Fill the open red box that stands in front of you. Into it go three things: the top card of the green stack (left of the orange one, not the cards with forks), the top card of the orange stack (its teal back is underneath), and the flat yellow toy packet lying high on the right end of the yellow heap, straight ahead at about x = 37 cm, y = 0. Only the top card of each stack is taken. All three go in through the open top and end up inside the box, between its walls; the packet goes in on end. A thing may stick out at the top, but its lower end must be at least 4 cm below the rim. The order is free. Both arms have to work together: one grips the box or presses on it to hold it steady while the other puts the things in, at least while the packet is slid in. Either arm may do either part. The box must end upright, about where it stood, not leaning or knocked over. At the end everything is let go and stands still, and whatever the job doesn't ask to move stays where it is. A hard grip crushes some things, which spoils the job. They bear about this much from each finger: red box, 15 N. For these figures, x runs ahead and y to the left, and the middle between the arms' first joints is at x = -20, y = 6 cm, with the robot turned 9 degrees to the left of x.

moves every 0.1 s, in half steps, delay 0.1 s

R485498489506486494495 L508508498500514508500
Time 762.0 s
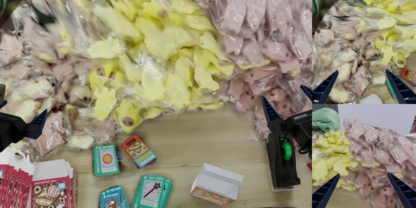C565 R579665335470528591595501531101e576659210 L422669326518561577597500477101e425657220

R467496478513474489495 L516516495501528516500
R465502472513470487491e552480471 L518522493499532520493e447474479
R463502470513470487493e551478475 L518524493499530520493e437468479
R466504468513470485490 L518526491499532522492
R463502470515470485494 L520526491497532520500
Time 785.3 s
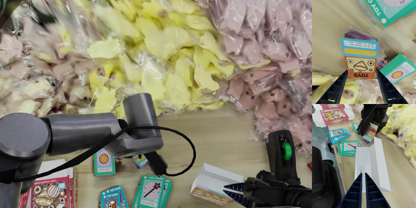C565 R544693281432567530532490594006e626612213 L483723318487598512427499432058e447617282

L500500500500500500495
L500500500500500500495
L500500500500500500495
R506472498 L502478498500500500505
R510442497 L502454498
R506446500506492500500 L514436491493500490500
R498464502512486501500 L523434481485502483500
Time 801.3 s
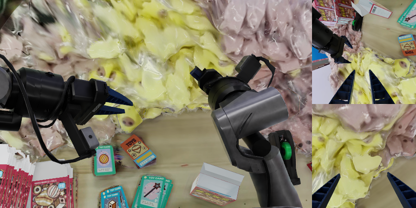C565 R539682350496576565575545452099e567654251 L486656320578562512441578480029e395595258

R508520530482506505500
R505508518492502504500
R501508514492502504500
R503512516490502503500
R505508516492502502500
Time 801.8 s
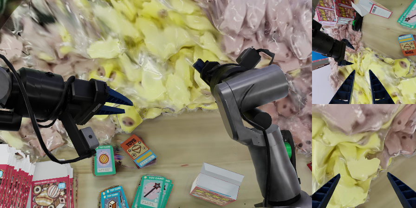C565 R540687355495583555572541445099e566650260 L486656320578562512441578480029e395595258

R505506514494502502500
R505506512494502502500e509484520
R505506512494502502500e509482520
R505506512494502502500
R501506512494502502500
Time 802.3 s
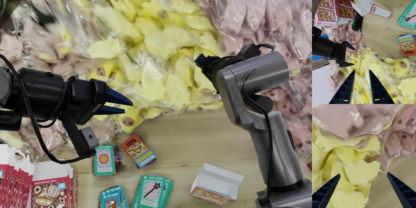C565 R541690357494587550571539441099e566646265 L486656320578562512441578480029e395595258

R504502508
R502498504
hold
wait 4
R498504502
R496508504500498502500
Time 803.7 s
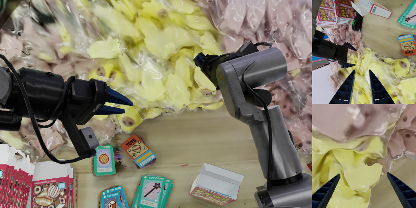C565 R541693360492588547570538440099e565644267 L486656320578562512441578480029e395595258

R492512504
R492514502498498502500
R492514502
R494508502
R494506502
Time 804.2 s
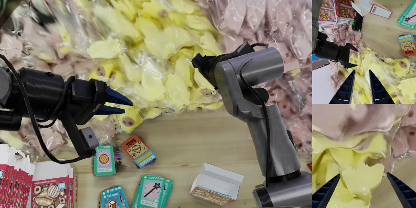C565 R539696360491589545571538440099e564644268 L486656320578562512441578480029e395595258

R496508502
R496510502
R496510500
R494508500
R494510502
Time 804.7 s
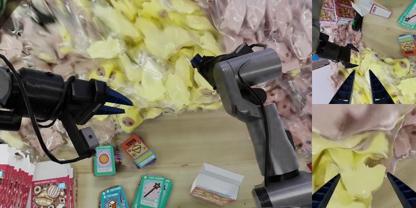C565 R539697361491589545570538440099e564643268 L486656320578562512441578480029e395595258

R494508500
R496504498
hold
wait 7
R500500500500500500495
R500500500500500500495
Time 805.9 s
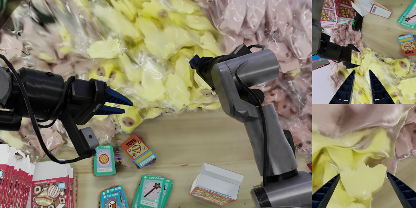C565 R538699361491589545571538440098e563643268 L486656320578562512441578480029e395595258

R500500500500500500494
R500500500500500500494
R500500500500500500494
R500500500500500500494
R500500500500500500494
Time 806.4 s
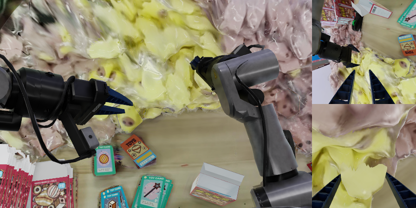C565 R538698361491589545571538440090e563643268 L486656320578562512441578480029e395595258

R502500500500500500495
R502500500500500500495
R506480494500500500507
R512458491
R509446478508488504500
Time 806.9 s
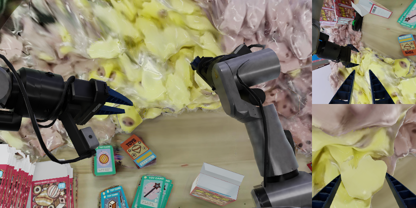C565 R538696360490589545571538441089e564644267 L486656320578562512441578480029e395595258

R506446468514476507500
R504452456516472507500
R500452454518470507500
R500456454518470509500
R504458454518470509500
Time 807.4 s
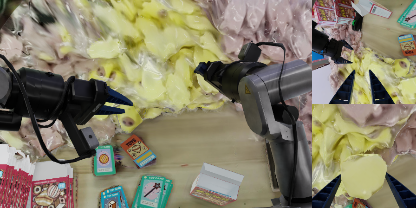C565 R537683351473582551580548464089e574649259 L486656320578562512441578480029e395595258

R506464460518470507500e570500458
R506470466518472507500e578492462
R508476464518470505500
R504476464518470507500
R508476468516474507500 L528494501
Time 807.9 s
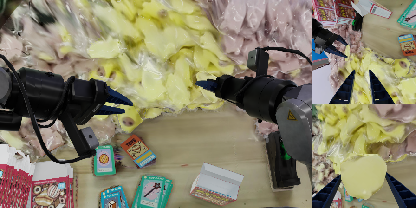C565 R536674340452571552582558497089e589649248 L486656320578562512441578480029e396595258

R508478470514476507500e558478471 L558486503
R507482480510482505500e553476481 L558484499
R507486478510480503500 L556484499
R499480472514476507500 L564484501
R507484480512484505500 L558484499
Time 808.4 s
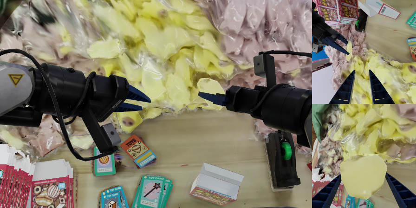C565 R536669333437562548576561521089e598646242 L497653321578562512441578478029e400594263

R507486480510484505500e525486483 L556486501e527504527
R503480478512480505500e525484487 L556488501e529506528
R507486480510484505500 L556484499
R505490490506492502500 L532490500
R504492492504492502500 L526494499
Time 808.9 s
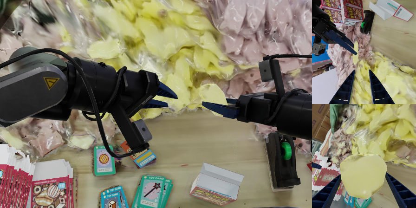C565 R537665327428555542569561539089e603644238 L511649321578562512441578479029e407594270

R503490490506490502500 L528494501
R504492492504492502500 L528492501
R502494492504494502500 L522494501
R504494496504494502500e514488499 L518496501
R502494496e516486499 L514498503
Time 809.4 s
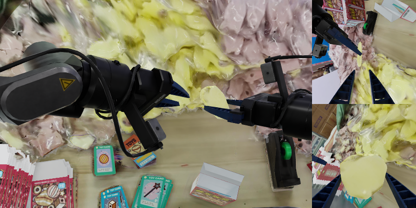C565 R537663325423551539564561546089e604644237 L517648321578562512441578479029e410593273

R504498496502498500500 L512498503
R500496496502496500500 L510498503
R500494498502496500500 L512498501
R502494498502496500500 L512498501
R502496498 L510498501
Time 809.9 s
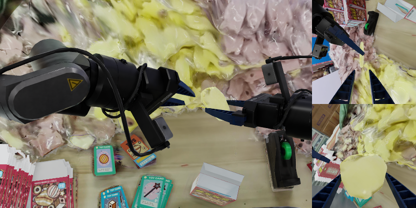C565 R537663324422551537562561549089e605642237 L519647321578562512441578479029e412592274

R502496500 L504498502
hold
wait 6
L514512503
L528524503498500502500
L536530504
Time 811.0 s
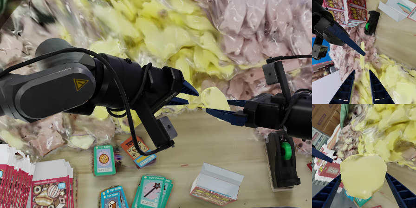C565 R537662323422550537562560550089e606642237 L522648322578562512441578479029e414592276

L536528506
L534530506500500502500
L534530506500500504500
L520516503500500502472
L506504500500500500472
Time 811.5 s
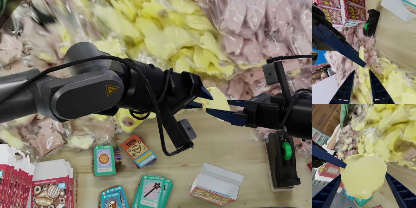C565 R537662323422550537562560550089e606642237 L531655323576564511439577479022e422595280

L498502502500500500485
L498502502500500500492
L498502502500500500493
L498502500500500500493
R500500502502500502514
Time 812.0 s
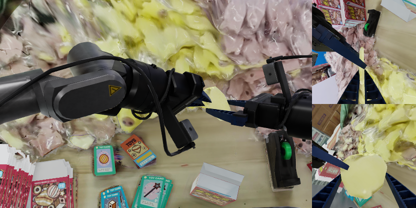C565 R537662323422550536562560550089e606642237 L531655323577563511439577479008e423595280

R500500502502500502509
R500502502500500500505e506494500
Re508492500
hold
hold
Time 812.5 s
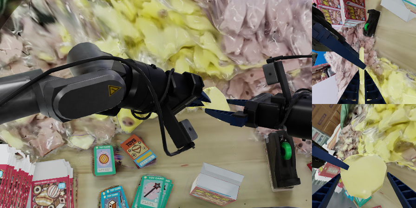C565 R537662324422550537562560550098e607641237 L531656323576563511439577479008e423595280

R523484489
R547470476
R547474480
R536498466508494496495
R531514444516488493495
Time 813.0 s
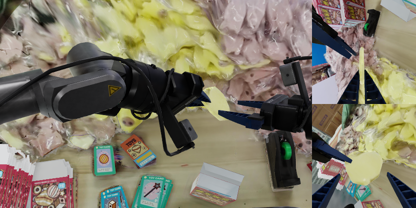C565 R544658320421549537561559552097e610639232 L531656323576563511439577479008e423595280

R531522436514488493494e520488431
R529522435514488493494e517484433 L505500488490494501493
R533522436516488491494 L509498474480488501493
R531520438516488491494 L512494471480490501493
R529520435514486493494 L511496473480490501493e506494502
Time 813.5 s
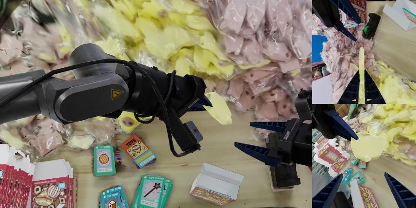C565 R551662305420549535557545568087e612637217 L532656320576565509440574469008e424594281

R529520433516486493494e505478436 L512498471478488501493e506494502
R529520437514488493494e507472436 L514496469480490501493
R531522438514488491494 L512496469480490501493
R531520434516486491494 L514496469478488501493
R529520435514488493494 L512498469478488501493
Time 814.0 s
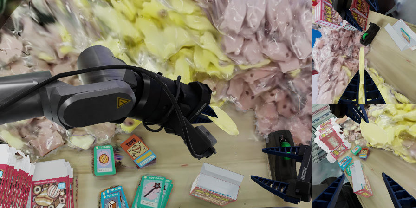C565 R558667289419549532550529582077e612633202 L534655313574567505444565448008e425591281

R525528439516486493494e501466450 L514496467476488501493
R519536441520482491494e504464454 L512496463472486503493
R514534457510488493494 L509496472480490501493
R497544476506492496494 L507498474482490501493e504504502
R483560487510492497494e494504498 L508500468474486501493e502506502
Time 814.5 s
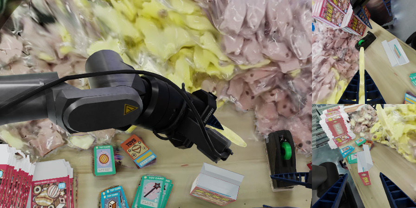C565 R563674276419550530541512590066e610629191 L536655305573568499451551430008e427588282

R482548491508494498494e502498500 L507498472480492501493
R480550495504494498494 L505500472482492501493
R474560505506492496495 L504498466480488501493
R467562510508492496500 L504500460478488501493
R463554514508494498500 L495500450474486501493
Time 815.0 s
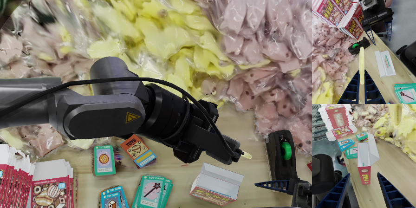C565 R558688275419551529535504594057e608633193 L537655297573568493459536416008e427588282

R461550514504496500500 L487504437470484500493
R459538512 L483514439470484502493
R463528512 L485522449470484502493
R478514509 L491516472482492501493e488518495
R486508505 L497524488494498500493e494528500
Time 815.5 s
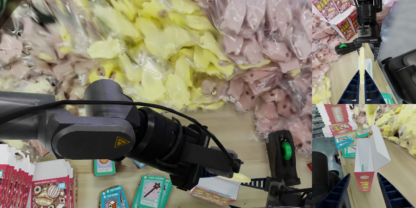C565 R550698278418550528533501594057e604640197 L534658284573567486471513405008e424587280

R488508503 L500530496
R488510503 L500532496
R490508503 L500526498
R492506504 L500522500
R494504502 L500518500
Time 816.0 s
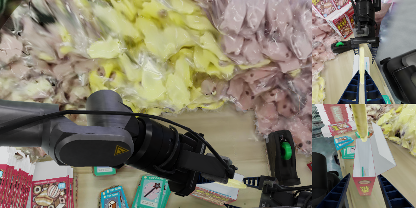C565 R547700279418550528533501594057e603641198 L534665283574566486471512405008e423592281

R496504502 L502514500
R496504502 L502512500
R496504502 L500512500
R496504502 L500512500
R496504502 L502510500
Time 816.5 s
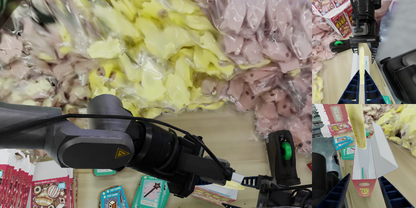C565 R546701280418550528533501594057e602642198 L534668282574566486471511405008e424594281

R496502502 L502508500
R498502500500500500495 L502504502
R498502500500500500495
R498500500500500500494
R498500500500500498494
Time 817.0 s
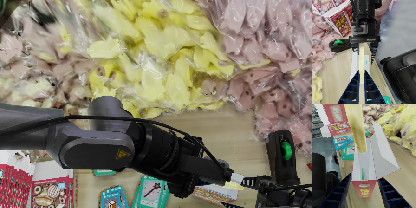C565 R546701280418550528533501594052e602642198 L534669282574566486471512405008e424595281

R500500500500500498494
R500500498500500500494
R500500498500500500495
hold
hold
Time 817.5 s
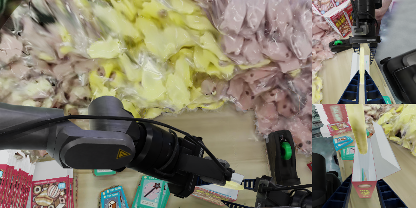C565 R546701280418550528533501594042e602642198 L534669283574566486471511405008e424595281

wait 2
R500500500500500500495
R500500500500500500495
R500500500500500500494
R500500500500500500494
R500500500500500500495
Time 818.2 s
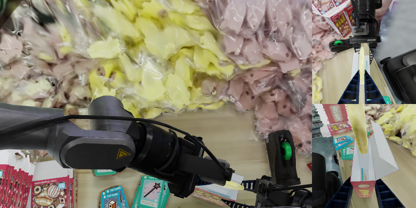C565 R546701280418551528533501594037e602642198 L534669283574566486471511405008e424595281

R500500500500500500495
R500500500500500500507
hold
hold
hold
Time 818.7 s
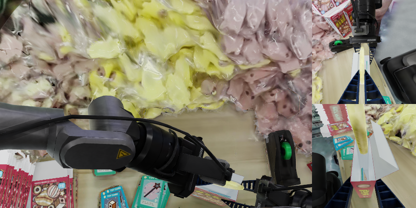C565 R546701280418551528533501594037e602642198 L534669283574566486471511405008e424595281

hold
L500512498500498496493
L500524496500496492493
L498534494500496494493
L500534494500498496493
L500536498
L500538502
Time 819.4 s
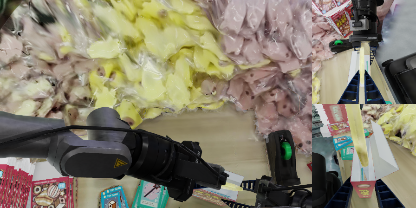C565 R546701280418551528533501594037e602642198 L534675282577563488474513404008e423600280

L500538502
L500538500
L500536500
L500530502e500536492
L500524502e498532492
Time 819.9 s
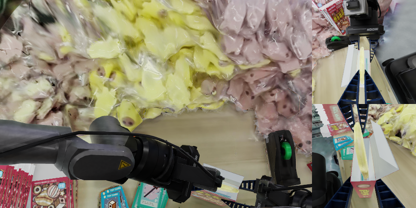C565 R546701280418551528533501594037e602642198 L534684282577563488474513404008e424608279

L502514500
L502512500
L500512502
L500512502
L500510500
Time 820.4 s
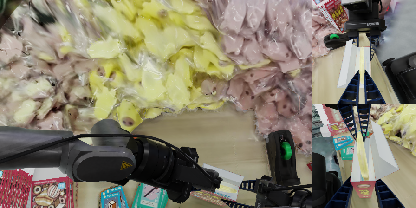C565 R546701280418551528533501594037e602642198 L534688283577563488474513404008e424612278

L500510500
L500510500
L500508500
L500504500
hold
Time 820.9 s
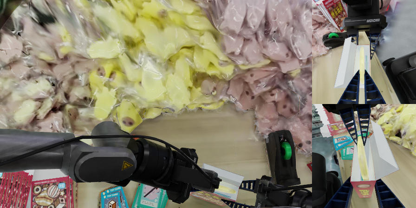C565 R546701280418551528533501594037e602642198 L534691283577563488474513404008e425614278

hold
hold
L500500500500500500514
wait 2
L500502498500500500492
L500502498500500500491
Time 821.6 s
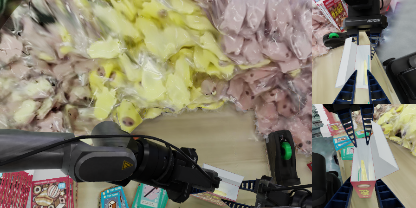C565 R546701280418551528533501594037e602642198 L535691283577562488474513404018e425614278

L500500500500500500494
hold
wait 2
L488486501
L476472503
L470464508
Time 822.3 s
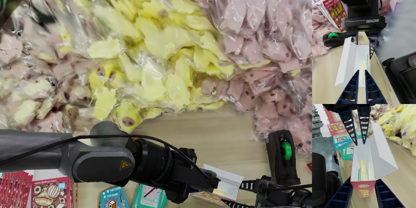C565 R546701280418551528533501594037e602642198 L533689283577562488474513404011e423613277

L469464510
R500500500500500500514 L465464512
R500500500500500500514 L461464512
R524486493500500500513 L461464514500500500506
R549470484500500500505 L461466514500500500506
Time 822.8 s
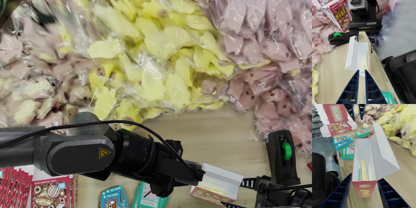C565 R546701280418550528533501594050e603641198 L524680285577563488474513404012e415608274

R557460483500498498505 L463466512500498500507
R545458484 L465470510e469494478
R531466490 L474478507e477500481
R518470491500498500500 L488490505
R512470495
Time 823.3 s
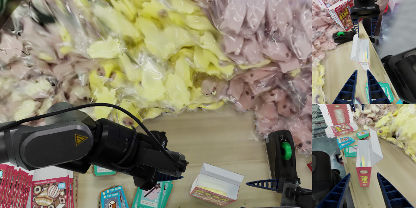C565 R556692276418551527532501595056e607635195 L516674288577563488474513404020e408606270

R510474497500496500500
R508478496e522476503
R506482498e520476503
R504488496
R502490498
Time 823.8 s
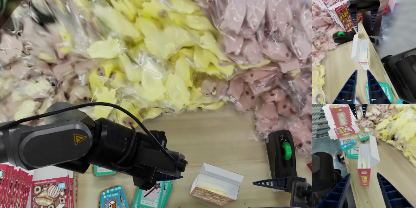C565 R558686276418550526530501595056e611631195 L516673288577563488474513404020e407605269

R504488500502498500500
R504488498
R504490498
R502492498e514482503
R500494498e514484505
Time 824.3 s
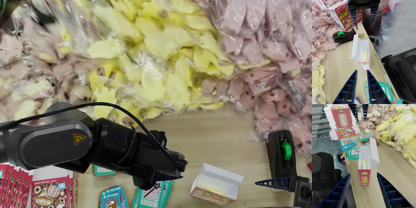C565 R559683276417550526529500596056e612629195 L516673288577563488474513404020e407605269

hold
hold
hold
hold
hold
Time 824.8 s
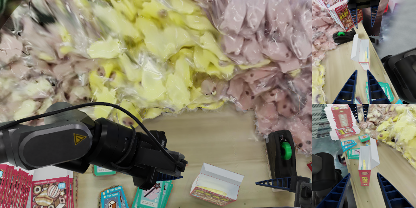C565 R559683275417550525529500596056e613627195 L516673288577563488474513404020e407605269

hold
hold
hold
hold
hold
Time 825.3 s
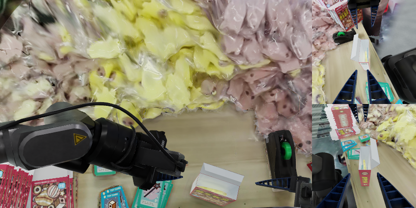C565 R559683275417550525529500596056e613627195 L516673288577563488474513404020e407605269

hold
hold
hold
hold
hold
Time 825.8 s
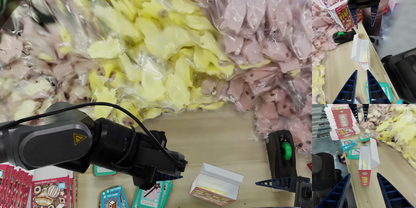C565 R559683275417550525529500596056e613627195 L516673288577563488475513404020e407605269

done
